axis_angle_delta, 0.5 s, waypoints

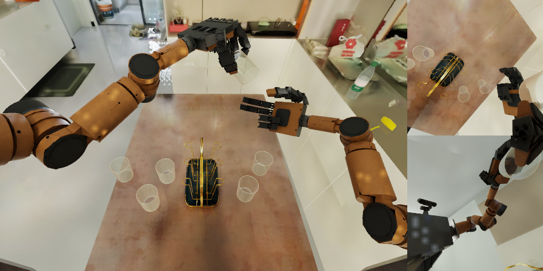R 697 -226 340, -11 80 59, -16 -60 78, 106, tips -93 -59 160, -143 -171 150, -120 -193 146, -37 -91 42, -19 -109 36. L 715 -108 474, -12 -44 -89, 98 -18 -4, 45, tips -94 67 154, -121 144 143, -79 143 150, -37 91 43, -18 109 35. Base. Head 0 49. Camera 99 3 799, 67 -2 -74, -1 -100 2

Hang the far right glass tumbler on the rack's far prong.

right position: -6.3 -3.3 -15.5; rotation: -0.85 -0.49 0.20 79.4; gripper: 10.5; thumb: 0.0 0.0 0.0; index: 0.0 0.0 0.0; middle: 0.0 0.0 0.0; ring: 0.0 0.0 0.0; little: 0.0 0.0 0.0
left position: 0.0 0.0 0.0; gripper: 4.0; thumb: 0.0 0.0 0.0; middle: 0.0 0.0 0.0; little: 0.0 0.0 0.0
